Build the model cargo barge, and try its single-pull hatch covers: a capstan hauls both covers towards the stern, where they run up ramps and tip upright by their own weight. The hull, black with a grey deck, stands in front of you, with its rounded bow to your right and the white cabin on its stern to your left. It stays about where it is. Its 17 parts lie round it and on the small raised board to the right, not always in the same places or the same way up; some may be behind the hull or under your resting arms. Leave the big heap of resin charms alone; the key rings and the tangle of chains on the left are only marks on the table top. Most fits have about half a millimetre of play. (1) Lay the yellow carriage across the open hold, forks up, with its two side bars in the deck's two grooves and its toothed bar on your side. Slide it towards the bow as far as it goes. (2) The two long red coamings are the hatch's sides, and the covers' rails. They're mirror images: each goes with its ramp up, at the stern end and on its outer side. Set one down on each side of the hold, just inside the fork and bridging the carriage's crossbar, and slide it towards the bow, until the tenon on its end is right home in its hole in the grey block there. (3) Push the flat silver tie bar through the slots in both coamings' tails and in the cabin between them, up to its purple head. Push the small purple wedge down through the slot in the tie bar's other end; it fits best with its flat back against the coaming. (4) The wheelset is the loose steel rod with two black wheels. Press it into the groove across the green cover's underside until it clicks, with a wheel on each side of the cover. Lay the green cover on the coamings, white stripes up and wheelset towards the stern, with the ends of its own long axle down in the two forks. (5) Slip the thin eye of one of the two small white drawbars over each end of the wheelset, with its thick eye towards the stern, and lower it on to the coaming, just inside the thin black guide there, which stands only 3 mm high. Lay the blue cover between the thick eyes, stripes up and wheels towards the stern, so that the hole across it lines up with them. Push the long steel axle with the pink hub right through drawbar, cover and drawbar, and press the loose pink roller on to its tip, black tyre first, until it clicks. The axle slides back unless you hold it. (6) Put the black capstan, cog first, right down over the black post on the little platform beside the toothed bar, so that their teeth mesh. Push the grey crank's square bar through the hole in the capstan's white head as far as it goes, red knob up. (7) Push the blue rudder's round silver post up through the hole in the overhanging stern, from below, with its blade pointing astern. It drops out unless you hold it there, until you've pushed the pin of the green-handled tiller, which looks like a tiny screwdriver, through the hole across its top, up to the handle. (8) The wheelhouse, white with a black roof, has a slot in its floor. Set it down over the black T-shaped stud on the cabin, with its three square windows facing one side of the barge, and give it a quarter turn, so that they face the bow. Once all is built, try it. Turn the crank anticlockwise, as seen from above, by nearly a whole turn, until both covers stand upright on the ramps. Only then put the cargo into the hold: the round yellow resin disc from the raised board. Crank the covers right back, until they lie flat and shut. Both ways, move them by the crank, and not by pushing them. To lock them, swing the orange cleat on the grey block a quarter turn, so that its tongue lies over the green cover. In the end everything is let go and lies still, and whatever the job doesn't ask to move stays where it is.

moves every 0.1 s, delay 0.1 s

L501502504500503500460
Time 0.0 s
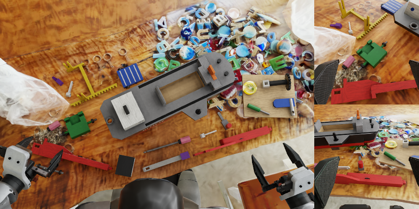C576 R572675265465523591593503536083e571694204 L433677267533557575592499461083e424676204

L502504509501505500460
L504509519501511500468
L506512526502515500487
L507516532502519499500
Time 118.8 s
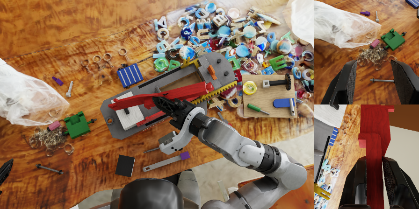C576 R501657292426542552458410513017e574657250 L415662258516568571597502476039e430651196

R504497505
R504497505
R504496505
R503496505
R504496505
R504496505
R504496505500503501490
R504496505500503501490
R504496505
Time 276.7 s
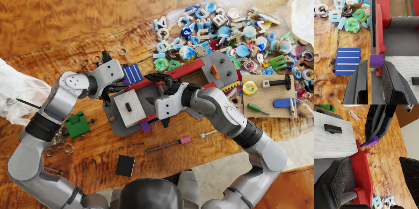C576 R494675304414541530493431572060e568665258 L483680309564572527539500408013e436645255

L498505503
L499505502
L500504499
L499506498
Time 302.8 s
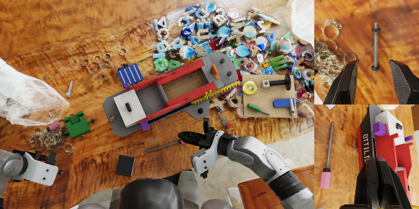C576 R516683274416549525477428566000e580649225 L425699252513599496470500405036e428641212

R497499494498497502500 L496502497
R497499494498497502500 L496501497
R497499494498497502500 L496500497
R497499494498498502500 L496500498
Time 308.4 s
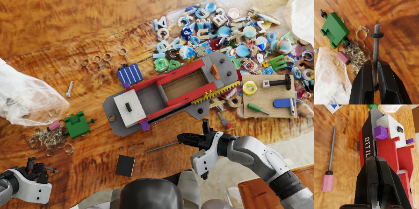C576 R515683272415548522477429566000e580649225 L429688253529587540472547416005e432645198

L517490505518504487496
L518491507518505487496
L519492507517505487496
L520494508516507487496
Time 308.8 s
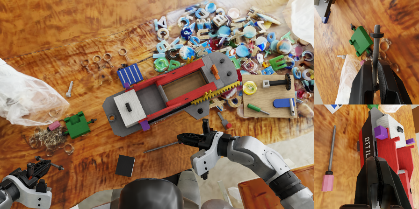C576 R515683272415548522477429566000e580649225 L435685256544570557477570432006e432651194

L521495510515507486496
L524496512515509486496
L524496513514509487496
L526496516513512488496
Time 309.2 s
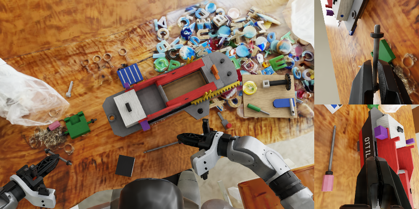C576 R515683272415548522477429566000e580649225 L441682260558548566485586450006e429660195

L528496517513513488496e488528517
L530496520513515488496e486528524
L531496522512515489496
L533497524509516492496
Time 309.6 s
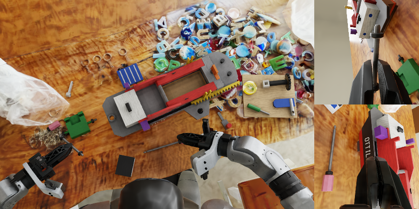C576 R515683272415548522477429566000e580649225 L451680268574526561491595470006e425669202

L533497525509516494496
L524498519506512496496
L524498519505512499496
L526497521504513500496
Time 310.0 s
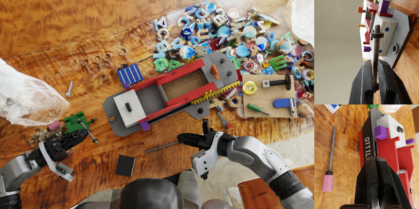C576 R515683272415548522477429566000e580649225 L460678276584515552494598481006e421673215

L526496520505512501496
L524497520503511502496
L526497522502511504496
L523498520501510505496
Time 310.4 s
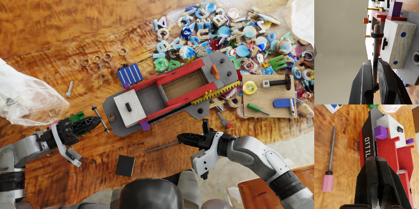C576 R515683272415548522477429566000e580649225 L470673285592512538489599494006e421671228

L522501520498508506496
L524502521496507507496
L524496518498507506496
L524498518496506508496
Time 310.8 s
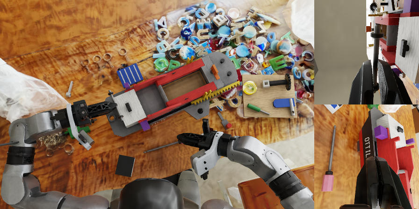C576 R515683272415548522477429566000e580649225 L480671292595517527483598497006e425671243

L526495518497507510496
L525491517498506509496
L526493516496504509496
L528493516495503511496
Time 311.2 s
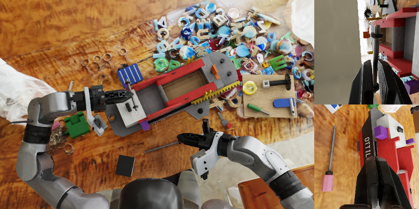C576 R515683272415548522477429566000e580649225 L489670298594529518472596495006e432671256

L529490514496504510496
L530492513495502510496
L532494512494500511496
L533493511495499511496
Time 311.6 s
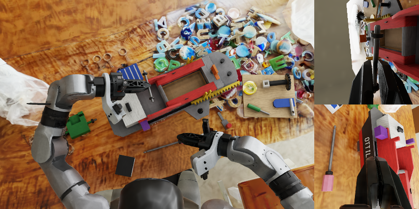C576 R515683272415548522477429566000e580649225 L502668303590541511460591490006e442667265

L534495512495497512496
L534498512495495513496
L532500512495494513496
L530503512497492513496
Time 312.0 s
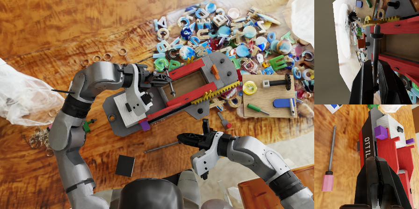C576 R515683272415548522477429566000e580649225 L515668306583555509447583483006e453663270

L525505513499491512496
L523505511501491511496
L514501508502494507496
L507502507502495505496
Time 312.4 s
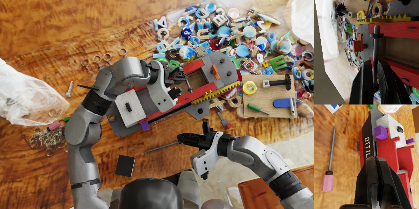C576 R515683272415548522477429566000e580649225 L524672309574566514438574475006e461660273

L506503505503496503496
L507503504503497503496
L507501502504498502496
L505500502503499502496
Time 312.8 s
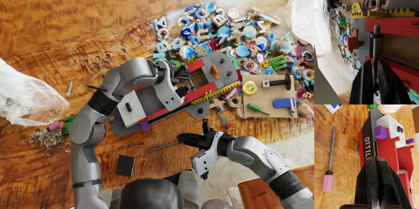C576 R515683272415548522477429566000e580649225 L526676310570569517436572472006e463660273

L503498502503499501496
L502498501
L500498501503500499496
L500499501503500499496
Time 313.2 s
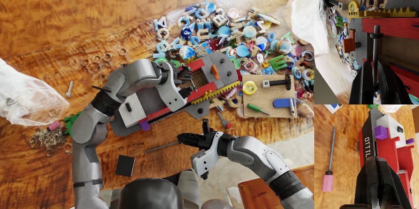C576 R515683272415548522477429566000e580649225 L526678311569570517436571471006e464661273

L501496500503500499496
L501494501504500499496
L500493501503500500496
L500493501503500500496
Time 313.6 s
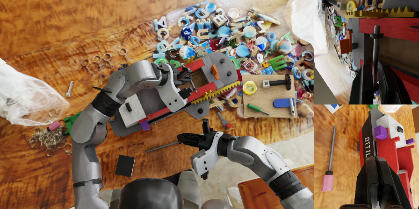C576 R515683272415548522477429566000e580649225 L526680311570570518436571472006e464662273

L500492501503500500496
L500492500503500499496
L500492500503500499496
L501491500503501499496
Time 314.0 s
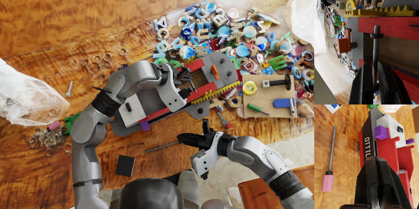C576 R515683272415548522477429566000e580649225 L526680311569570518436571471006e464662273

L501490501503501499496
L500490501503500499496
L501490500504500500496
L501489500504501500496
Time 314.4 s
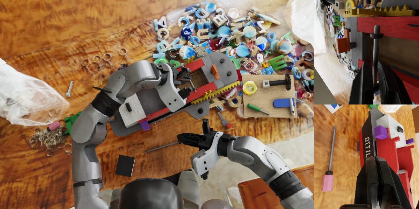C576 R515683272415548522477429566000e580649225 L526680311569570517436571471006e463663273

L500490501503501499496
L500490501503501499496
L501489500503500499496
L502489499503500499496
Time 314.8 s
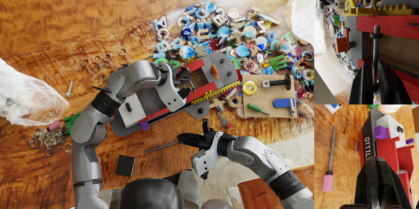C576 R515683272415548522477429566000e580649225 L526681311569570518436571471006e463663273

L502489499503501499496
L501489500504501499496
L501490500503501499496
L501489500503500499496
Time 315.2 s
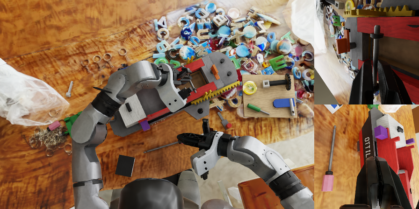C576 R515683272415548522477429566000e580649225 L526681311569570518436571471006e463663273

L501492500503501499496
L501494499503501499496
L501496498503501499496
L501497498503501499496
L501497499503501499496
